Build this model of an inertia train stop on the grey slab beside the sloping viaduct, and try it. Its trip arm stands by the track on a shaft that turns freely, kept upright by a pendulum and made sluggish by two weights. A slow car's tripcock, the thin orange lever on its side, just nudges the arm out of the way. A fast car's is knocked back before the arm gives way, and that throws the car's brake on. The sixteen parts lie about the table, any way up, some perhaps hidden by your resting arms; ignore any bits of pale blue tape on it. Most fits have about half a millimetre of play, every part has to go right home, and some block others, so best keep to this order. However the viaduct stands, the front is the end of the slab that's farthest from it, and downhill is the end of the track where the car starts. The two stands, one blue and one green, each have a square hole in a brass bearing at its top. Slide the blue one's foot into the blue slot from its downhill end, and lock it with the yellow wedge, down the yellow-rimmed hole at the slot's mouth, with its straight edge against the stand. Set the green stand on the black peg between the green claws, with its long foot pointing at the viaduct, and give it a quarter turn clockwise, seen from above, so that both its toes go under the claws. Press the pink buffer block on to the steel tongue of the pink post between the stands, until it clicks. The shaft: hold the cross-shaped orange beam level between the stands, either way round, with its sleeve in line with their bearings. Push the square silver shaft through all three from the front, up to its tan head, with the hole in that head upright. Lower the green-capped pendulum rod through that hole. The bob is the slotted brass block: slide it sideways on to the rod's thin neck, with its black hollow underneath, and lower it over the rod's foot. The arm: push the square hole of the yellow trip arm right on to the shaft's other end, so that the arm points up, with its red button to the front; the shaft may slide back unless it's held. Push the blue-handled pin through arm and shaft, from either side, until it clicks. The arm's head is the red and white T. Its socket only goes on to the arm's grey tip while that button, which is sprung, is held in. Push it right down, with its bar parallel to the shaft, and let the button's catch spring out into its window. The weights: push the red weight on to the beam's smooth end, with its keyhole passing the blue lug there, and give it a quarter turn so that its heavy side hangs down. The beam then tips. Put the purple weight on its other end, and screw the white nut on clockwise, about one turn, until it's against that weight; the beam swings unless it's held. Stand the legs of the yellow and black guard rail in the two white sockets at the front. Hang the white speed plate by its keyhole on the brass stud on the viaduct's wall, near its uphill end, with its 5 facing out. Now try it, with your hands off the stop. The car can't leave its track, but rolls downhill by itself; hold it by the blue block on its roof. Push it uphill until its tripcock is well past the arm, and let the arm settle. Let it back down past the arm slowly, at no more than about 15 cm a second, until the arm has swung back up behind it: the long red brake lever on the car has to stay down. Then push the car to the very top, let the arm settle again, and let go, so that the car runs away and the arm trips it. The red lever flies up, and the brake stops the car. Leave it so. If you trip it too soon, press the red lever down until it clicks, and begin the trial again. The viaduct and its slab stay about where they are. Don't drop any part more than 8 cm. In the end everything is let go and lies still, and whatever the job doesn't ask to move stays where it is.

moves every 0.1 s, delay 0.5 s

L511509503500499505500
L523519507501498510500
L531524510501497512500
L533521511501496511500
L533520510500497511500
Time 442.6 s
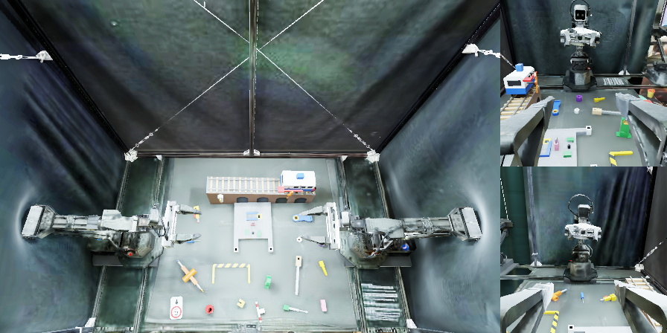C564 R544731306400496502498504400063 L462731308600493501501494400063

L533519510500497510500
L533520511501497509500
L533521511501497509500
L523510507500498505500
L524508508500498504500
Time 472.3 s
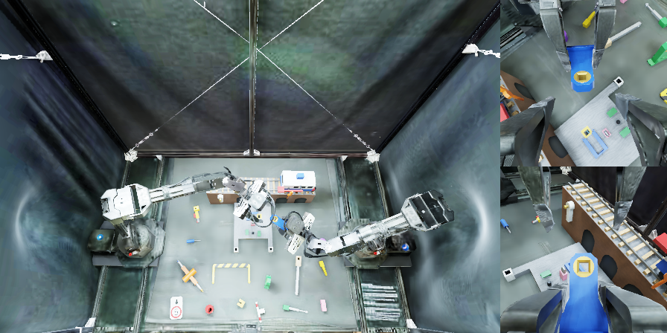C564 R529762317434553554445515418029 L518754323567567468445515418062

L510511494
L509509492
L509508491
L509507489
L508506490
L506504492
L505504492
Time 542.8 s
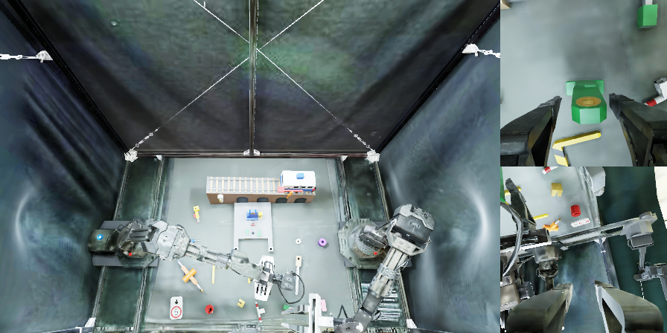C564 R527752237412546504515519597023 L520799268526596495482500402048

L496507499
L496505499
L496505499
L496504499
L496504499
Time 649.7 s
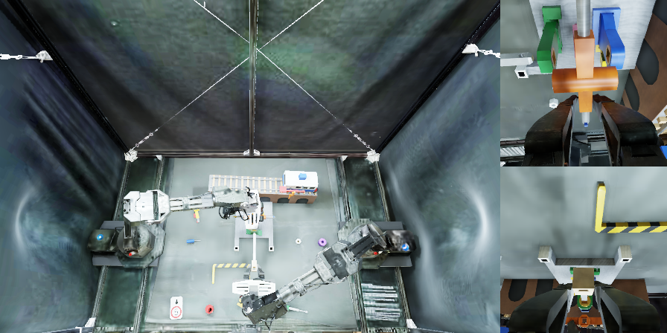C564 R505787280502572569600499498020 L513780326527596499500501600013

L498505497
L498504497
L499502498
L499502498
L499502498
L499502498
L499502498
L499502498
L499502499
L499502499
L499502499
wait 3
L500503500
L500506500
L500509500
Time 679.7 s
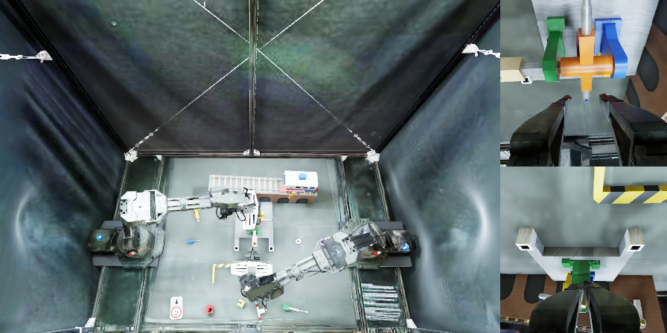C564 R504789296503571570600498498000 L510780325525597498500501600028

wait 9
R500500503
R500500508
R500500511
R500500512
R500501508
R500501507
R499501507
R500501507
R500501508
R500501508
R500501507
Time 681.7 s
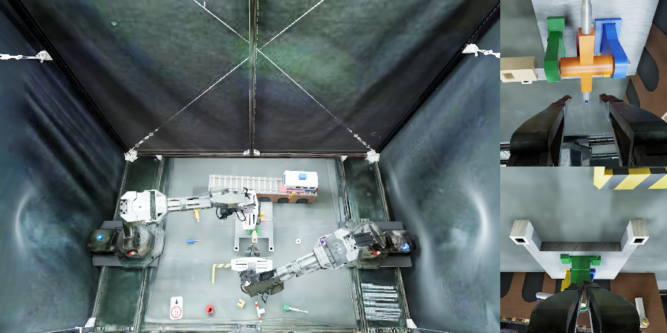C564 R504789300503571570600498498000 L510780325525597498500501600028

R500501506
R500501503
R500501503
R500501503
R500500503
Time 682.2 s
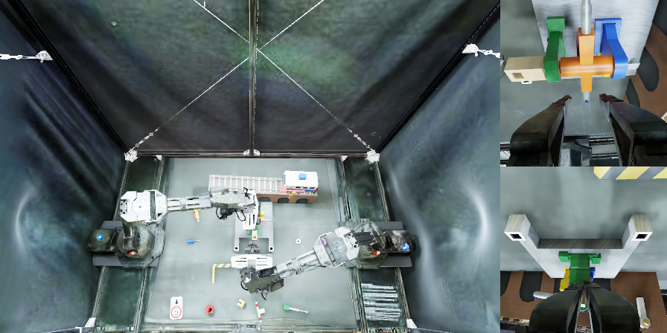C564 R504789303503571570600498498000 L510780325525597498500501600028

R500500503
R500500503
R500501503
R500501503
R500500502
R500500502
R500500502
R500501502
R500500502
hold
R500501502
hold
R500501502
hold
R499500497
R499500493
R498501491
R498501488
R498503485
R499505483
R499506481
R499506481
R499506482
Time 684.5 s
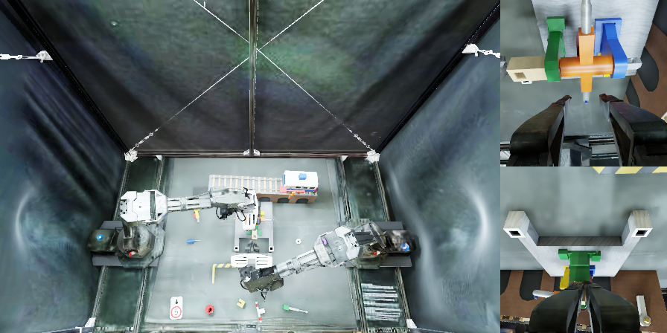C564 R503788303503571570600499497000 L510780325525597499500501600028

R500506483
R500507484
R499507484
R499505486
R500504490
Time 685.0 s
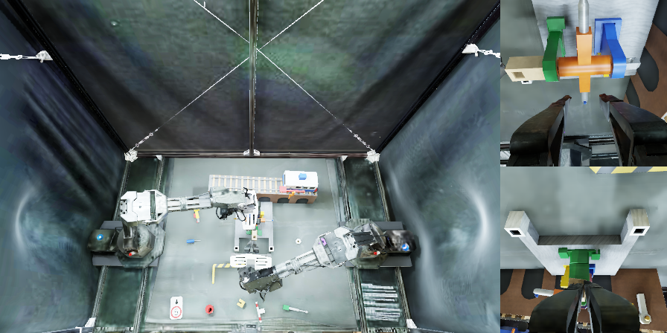C564 R503788302504571571600498496000 L510780325525597499500501600028

R500504491
R500503491
R500503490
R500503491
R500503491
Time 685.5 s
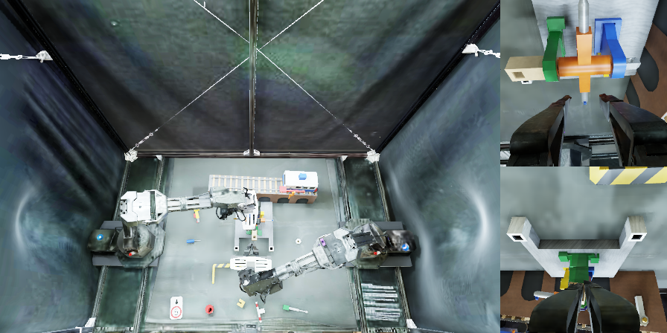C564 R503788300503571571600498497000 L510780325525597499500501600028

R500504492
R499502495
R500501498
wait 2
R502500488497497496514
R505499477494494492505
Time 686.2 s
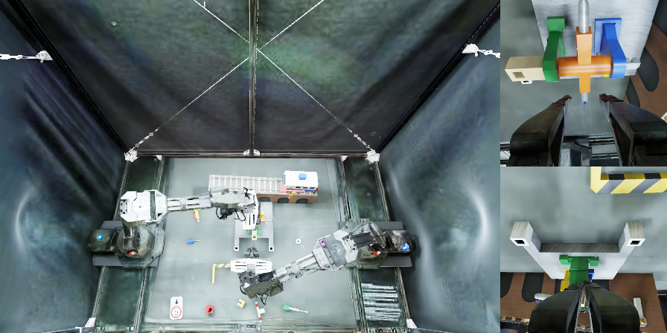C564 R503789298503571570600498498000 L510780325525597499500501600028

R508500471491490489500
R510501470489488487500
R510501473488487487509
R510498475488487489509
R510496476487486490509
R511496476487486490505
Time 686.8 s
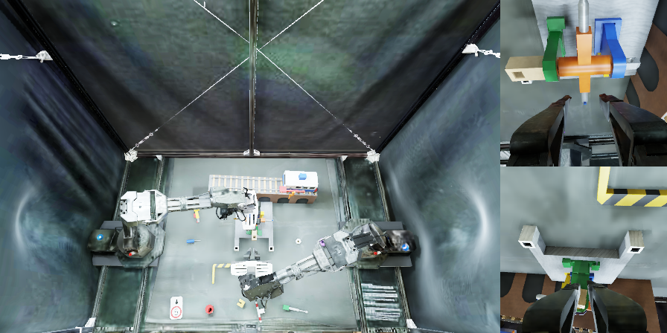C564 R504789296504573568600494500007 L510780325525597499500501600028

R512497476487486490506
R513498477487486490500
R514497477487485490506
R514497476486485491500
R515497476486485491506
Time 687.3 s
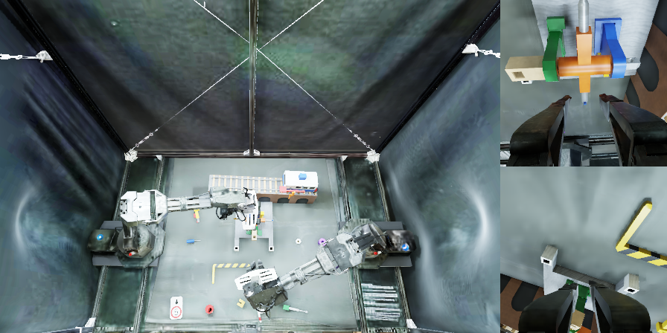C564 R509792283508583556593474525011 L510780325525597499500501600028

R515497476486485492500
R515497476486484492505
R515497476486484493500
R515497476486484493506
R516497476486484494500
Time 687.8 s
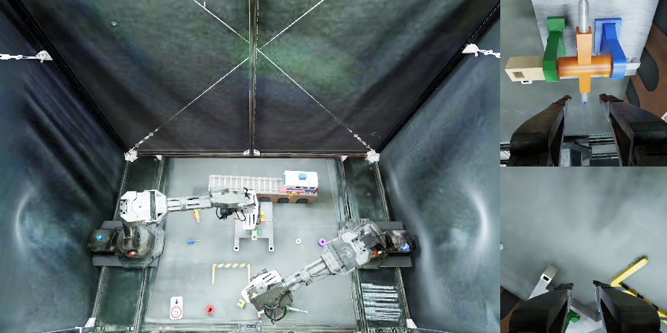C564 R514793273511590542580467550020 L510780325525597499500501600028

R516497476486484494506
R516496476485484495500
R517497476485485495506
R517496475485485496505
R517497476485485497500
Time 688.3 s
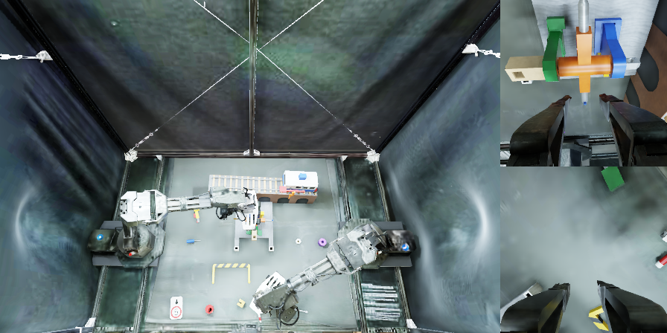C564 R520793263515595526560470574029 L510780325525597499500501600028

R516497478486486498500
R513497483489490498500
R511500487492492499500
R510501490494494499500
R509502491494495499500
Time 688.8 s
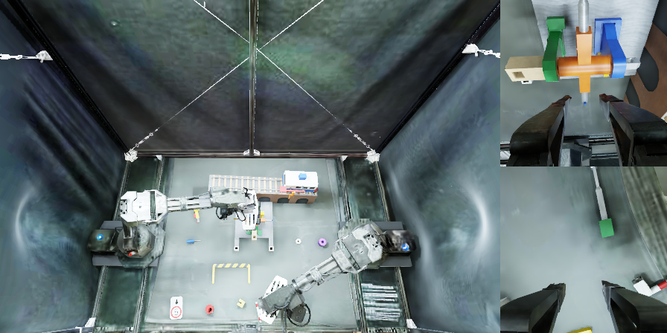C564 R526793254518598510538483591037 L510780325525597499500501600028

R509501492495496499500
R508501493495496500500
R509501493495495500500
R508501493495496500500
R507499494497497500500
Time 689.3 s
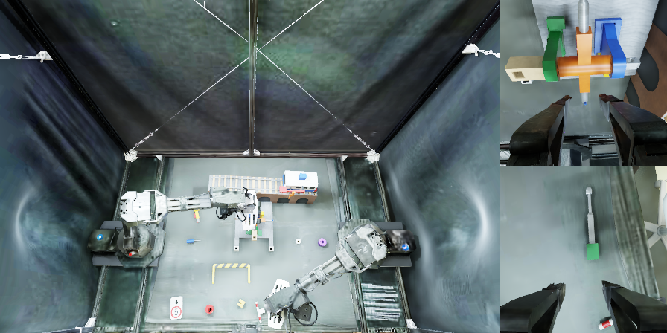C564 R530794248520598500524495597038 L510780325525597499500501600028

R505497496
R504496498
R503497499
R503497499
R503497499
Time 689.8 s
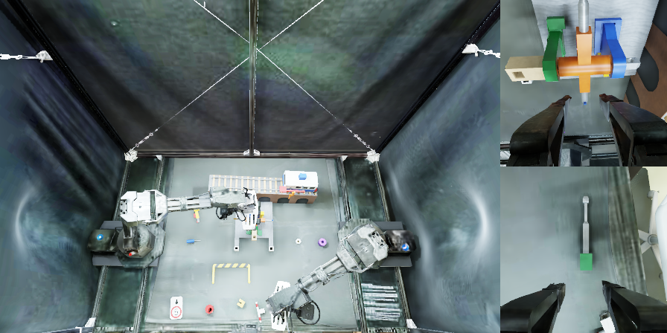C564 R532796245521598496519500598038 L510780325525597499500501600028

R503497500
R503497500
R503497500
R503497499
R503497499
R502497499
R502497499
R502498500
R502498499
R502498499
R502498500
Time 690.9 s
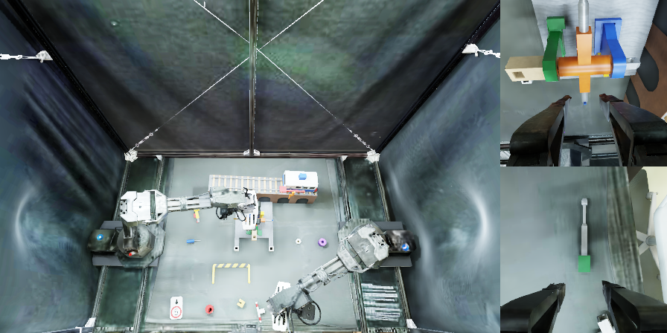C564 R533796245521598495518501598038 L510780325525597499500501600028

R502498500
R502498500
R502498500
R502498499
R502499499
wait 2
R503508499
R505515499
R505517499
R504517499
R504517499
R505518500
R505517500
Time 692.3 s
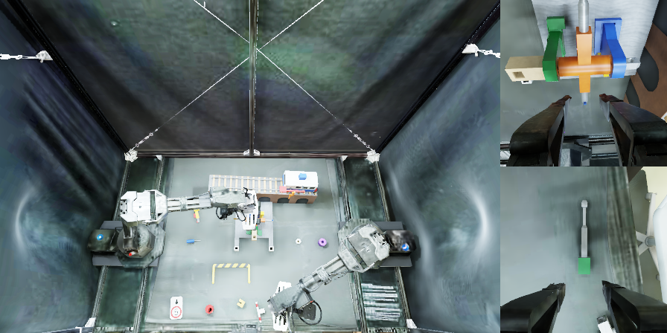C564 R533797245520598495518502598038 L510780325525597499500501600028

R504515501
R504515501
R504516501
R504516500
R504513501
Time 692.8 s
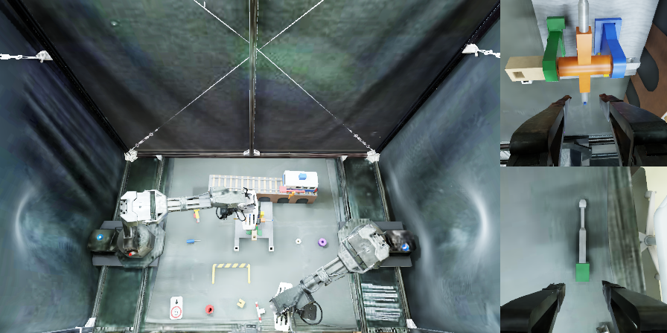C564 R534801244519598494518503598038 L510780325525597499500501600028

R504510501
R504508501
R503508500
R502508501
R502508501
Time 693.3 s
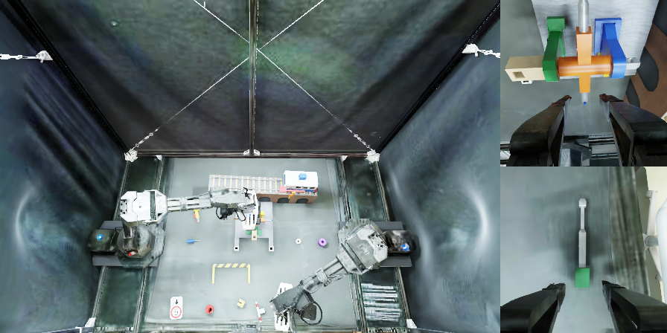C564 R535804244519598494518503598038 L510780325525597499500501600028

R502508501
R503508501
R502507501
R502507501
R502507501
R502508501
R502507501
R501505501
R501503501
R501503501
R501503501
R501503501
R501503501
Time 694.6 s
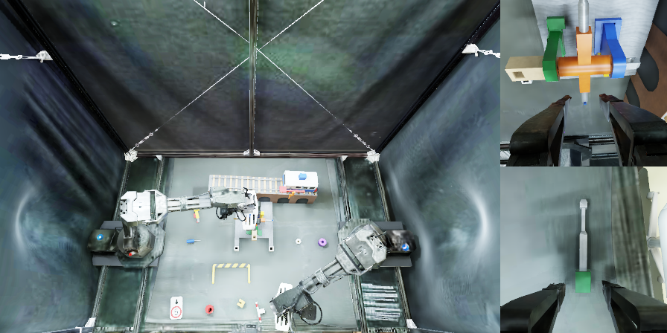C564 R535805244520598494518502598038 L510780325525597499500501600028

R501503501
R501502501
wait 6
R500501500500500499469
R500501500500500499469
R499500500500500500482
R498498500499501500492
R498498500499500500492
R498499500500500500492
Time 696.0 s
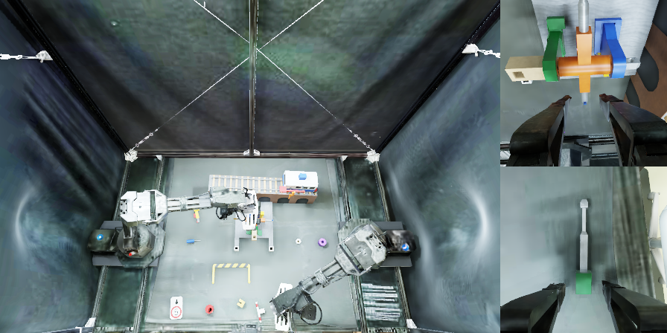C564 R535806244520598495518502598038 L510780325525597499500501600028

R498499500
R498499501
R498499500
R498499500
R498499500
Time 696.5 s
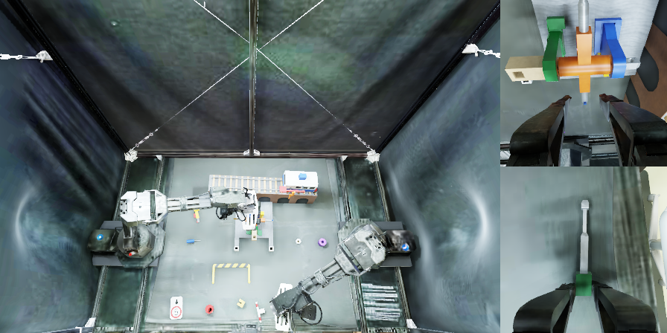C564 R536807244521598495517502599015 L510780325525597499500501600028

R498499500
R498499500
R497499500
R497499500
R498498500
R497498500
R497498500
R497498500
R497491500 L497489498501502499500
R498484500 L493479494501503499500
R496485499 L490470486502507498500
R495487498 L487468478503511498500
R495488498498501503490 L488474477503510499500
R494489498498501503490 L485478474504512499500
R495489498498502503490 L484481474504513500500
R495490498499502503490 L485483474504512499500
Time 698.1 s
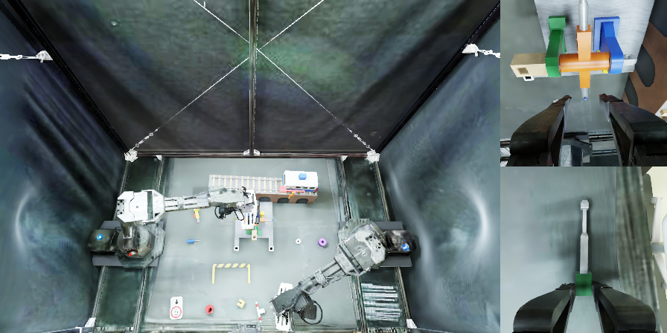C564 R537806244523597496516500599015 L509776325526596499502501600028

R495490498499501503490 L489491481503508500500
R496491499 L490494484502507500500
R496491498 L490494487502507501500
R496491498 L490494487502507501500
R496491498 L491496488502506501500
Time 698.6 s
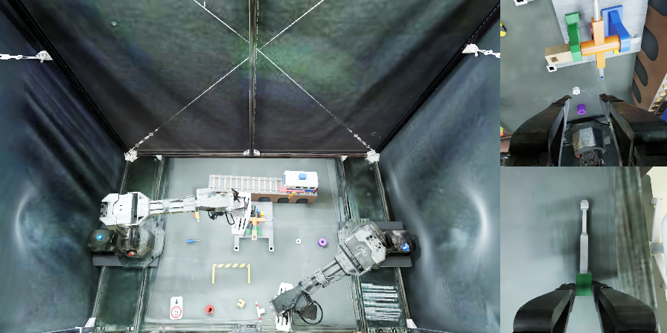C564 R537805244523597496516500599015 L504763316530595499517496598028

R496491498 L492497489502505500500
R496491498 L493499490501505501500
R497493498 L494500490501505501500
R498496499 L494500491501504501500
R498497499 L494499490501504501500
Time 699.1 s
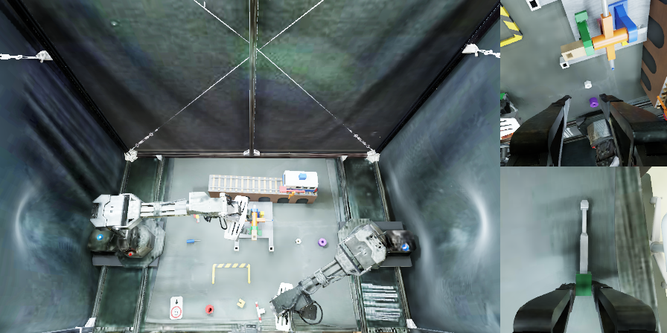C564 R537805244523597496517500599015 L500758311531595499525492596028

L495500491501504501500
L497503494501503501500
L498505495
L498505496
L498506496
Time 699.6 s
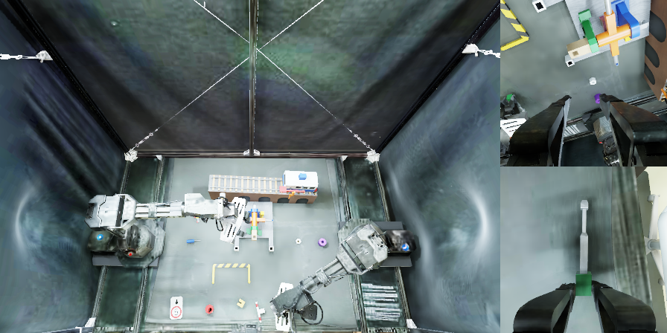C564 R536803244521598495517501599015 L498755309532595499529491595028

L498506496
L499505496
L499505496
L499505496
L499505496
L499505496
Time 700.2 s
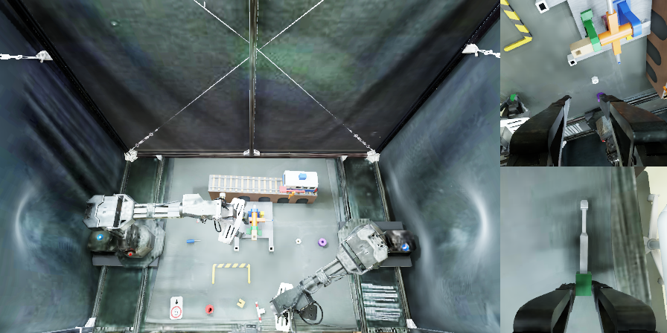C564 R536803244521598495517501599015 L497755308532595499531491595028

L499505496
L499504497
L499503498
L500502499
L500502500
L500502500
L500502500
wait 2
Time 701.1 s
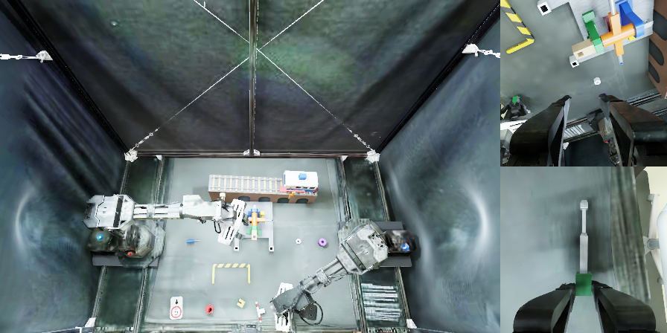C564 R536803244521598495517501599015 L497755307532595499532490594028

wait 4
R497488508504503501490
R493475515508505503490
R490470523513508505490
R488470529516510507490
R488474531518511508490
R488475530518510508490
R488478529517510508490
R489479528517510509490
R490480526517510510490
R490480526516511510490
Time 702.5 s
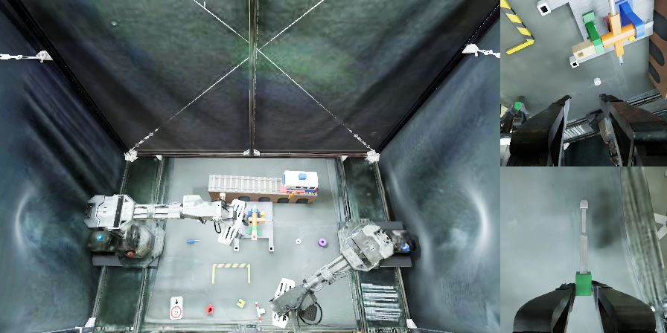C564 R532792252514599509530488595015 L497756307531595499532490594028

R490481525516511510490
R489482525516511510490
R490482524516510510490
R490483524516510510490
R490485523516511511490
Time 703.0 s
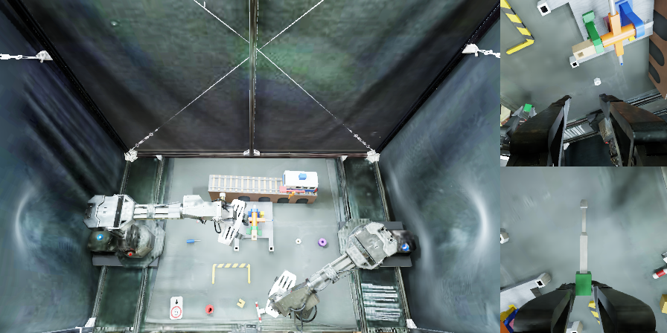C564 R526783265504595532550471582015 L497756307531595499532490594028

R491486523516511511490
R491488523516510510490
R491490523516510510490
R490492523516511510490
R489492523516511511490
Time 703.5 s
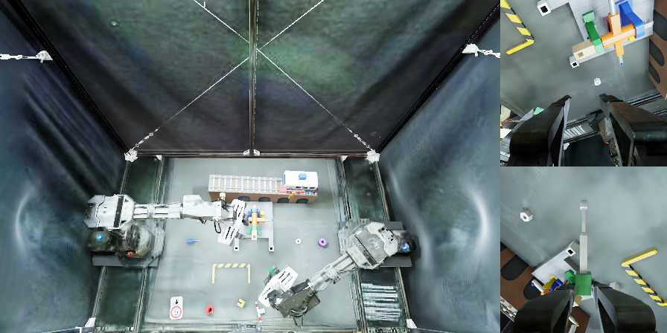C564 R522774275496585552570466562015 L497756307531595499532490594028

R490492524516511511490
R490493525516511511490
R490493526517511511490
R489493525517510511490
R489494525516510512490
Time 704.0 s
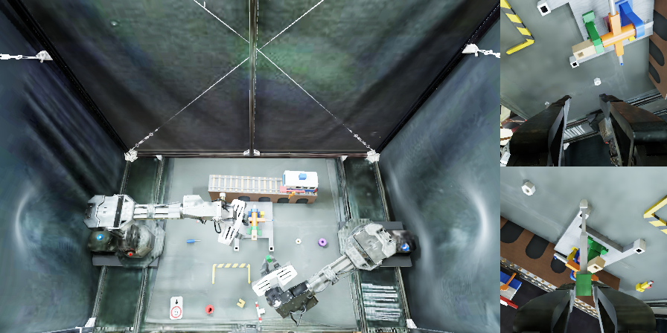C564 R518766285491572569586471541015 L497756307531595499532490594028

R489494524516510513490
R492498517511507507490
R493500515510505506490
R493500514510505507490
R493500515511506508490
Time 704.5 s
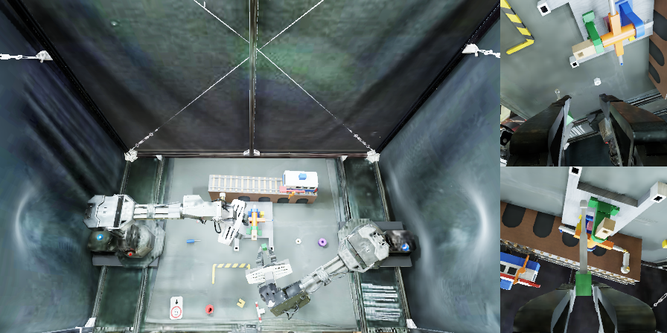C564 R514761294492554584597484520015 L497756307531595499532490594028

R494501511508504504490
R495504510507503502490
R495506509506502503490
R495507510507503504490
R495507511507503504490
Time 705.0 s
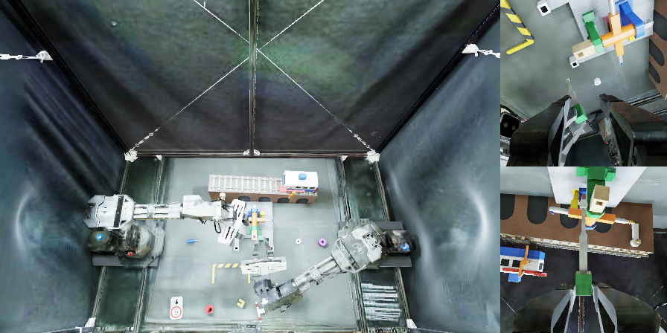C564 R511758300494540591600498508015 L497756307531595499532490594028

R495507510507503503490
R495506509506503503490
R496505506505502501490
R498505504504501499490
R498504503503500499490
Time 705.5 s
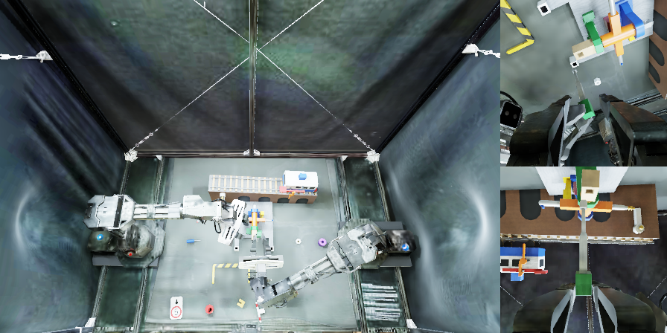C564 R509758304495533594600506503015 L497756307531595499532490594028

R498504503
R498505502
R498505503
R499504502
R499504502
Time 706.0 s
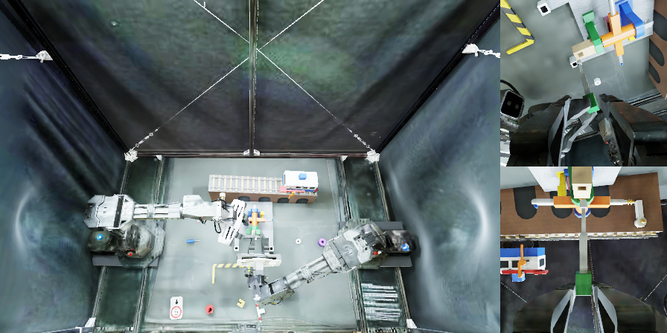C564 R508759306497528596599511500015 L497756307531595499532490594028

R498505502
R499504503
R499505503
R499505503
R499504502
R499505502 L505499502500505504500
R499504502 L510497504500510508500
R499504503 L512496506499514510500
R499504503 L511495510498513509500
R499505502 L507496510498508506500
R499505502 L505496509498507505500
R499504502 L506495508497509505500
R499504502 L505496509497508505500
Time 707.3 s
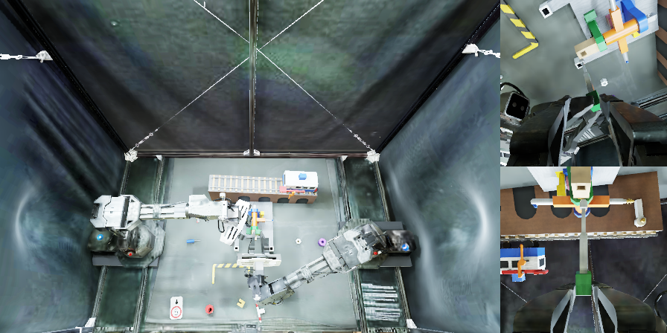C564 R508759306497528596599511500015 L499756306525597496542492590028

R499504502 L504496510497509505500
R499505502 L504495511496512505500
R499505502 L503495509497509504500
R500503502 L501496508498503501500
R500503502 L500496506
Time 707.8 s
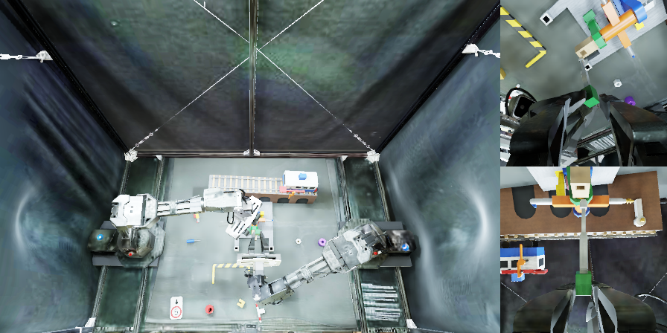C564 R508759306497528596599511500015 L502755308513599490557501582028

R500503501 L500497504
R500503501 L500496505
R500503501 L500496505
R500503501 L500496505
L500496505
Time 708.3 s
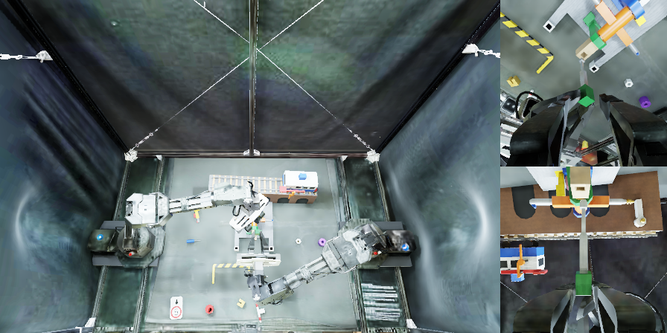C564 R508760306497527596599511500015 L503755310506599485567508574028

L500496505
L500497504
L499498503
L499498501
L499498501
L499498501
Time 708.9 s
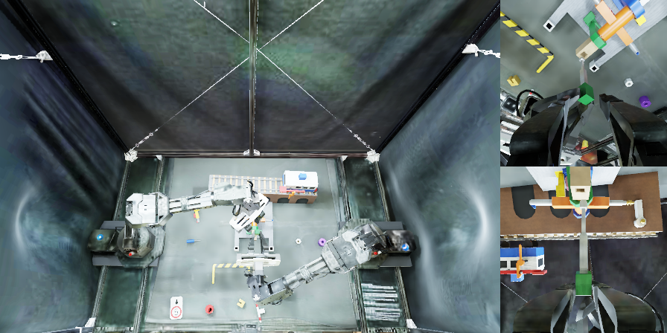C564 R508760306497527596599510500015 L503754310506599484567508574028

L499498501
L499498501
L499498501
L499498501
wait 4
R500503500
R500505501500500499490
R500507501
R500505501
R500503501
hold
hold
hold
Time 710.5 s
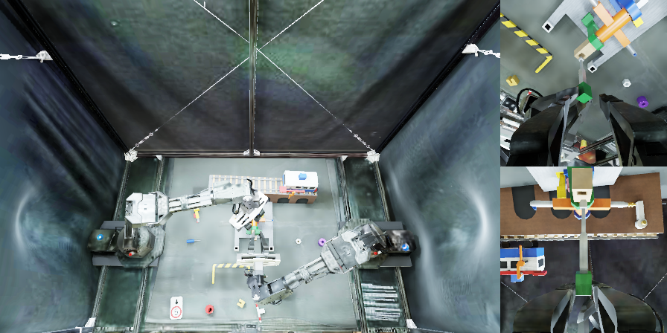C564 R508761306497526597600509500015 L503754311506599484567508574028

hold
R501502501
R501503501
R500504500
R500504500500501499490
R500503500
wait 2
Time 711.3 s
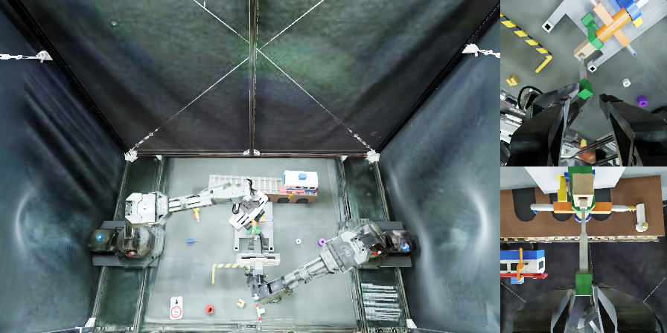C564 R508763307497526596600509500015 L503754311506599484567507574028

R499498499
R499498499
R499498500
hold
R499498500
